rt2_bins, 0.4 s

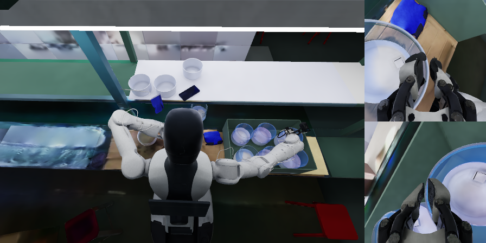R 404 -843 214, 74 -37 -56, -65 -57 -49, 6. L 308 -70 220, 12 -79 -60, -78 -45 44, 7. Camera -184 -25 1356, 49 3 -87, 3 -100 -1

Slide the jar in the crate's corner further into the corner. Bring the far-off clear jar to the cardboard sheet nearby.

0 128 128 128 128 128 128 255 128 129 117 126 128 129 255
